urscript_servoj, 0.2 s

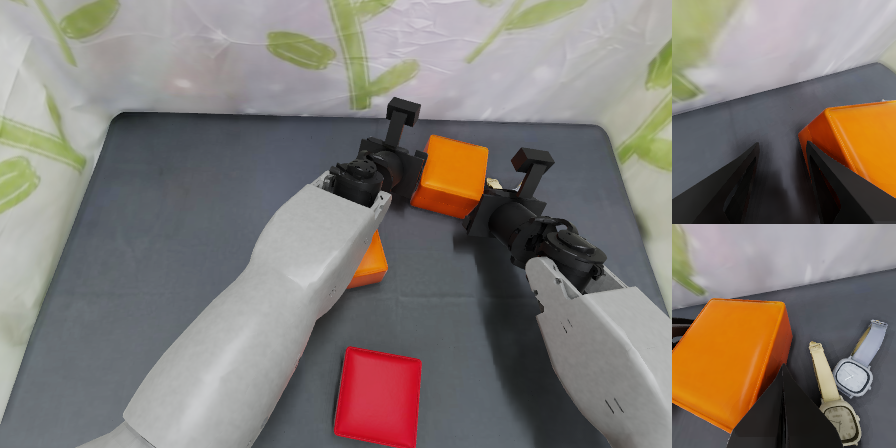R joints -4 -24 15 85 -45 -27 -14, 651 -271 32, 79 9 -61, -5 -98 -21, 0. L joints 30 -2 -40 -51 26 24 0, 731 -153 32, 64 -48 -59, -51 -85 15, 54. Torso joints -240. Base. Camera 389 -19 552, 38 -2 -92, -4 -100 1
servoj([-0.0670, -0.4165, 0.2641, 1.4756, -0.7812, -0.4791, -0.2404]) # right
rq_move(255) # right
servoj([0.5277, -0.0334, -0.6977, -0.8937, 0.4559, 0.4139, 0.0063]) # left
rq_move(101) # left
set_torso([-0.240])
set_base([0.000, 0.000, 0.0000])

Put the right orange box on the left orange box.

servoj([-0.0623, -0.4180, 0.2537, 1.5226, -0.7920, -0.5200, -0.2625]) # right
servoj([0.5147, -0.0210, -0.6866, -0.9663, 0.4569, 0.4774, -0.0195]) # left
rq_move(97) # left
set_base([0.000, 0.000, 0.0001])
